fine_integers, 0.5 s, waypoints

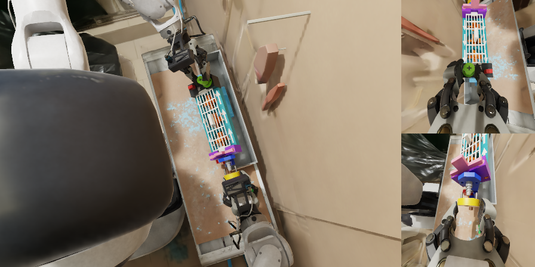R 317 -52 165, -7 84 -54, 100 8 -1, 48. L 299 247 225, 30 -81 -51, -88 -3 -47, 23. Camera 216 -62 1056, 5 18 -98, 97 -25 0
31675,-5164,16518,-15458,-16665,-8304,4836,29932,24664,22476,15479,-19425,13473,2295

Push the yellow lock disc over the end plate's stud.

31645,-4878,16952,-15654,-16988,-8214,645,29914,24668,22471,15473,-19437,13488,0
